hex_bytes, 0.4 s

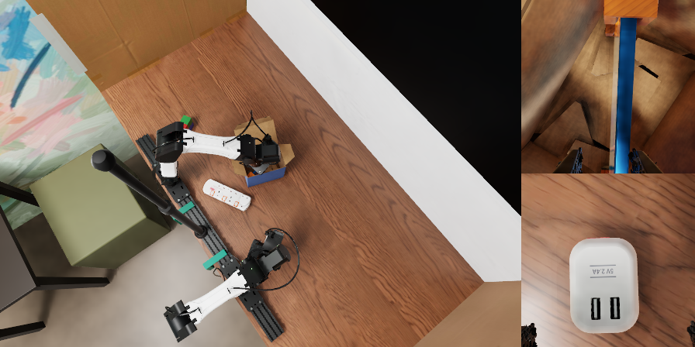R 49 1256 111, 21 87 45, 92 -1 -40, 73. L 14 1232 441, 19 96 22, 73 1 -69, 21. Camera 1349, 1 95 31, 100 -1 0

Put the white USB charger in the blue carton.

8018018018008008003C985380C7217F480480CC59
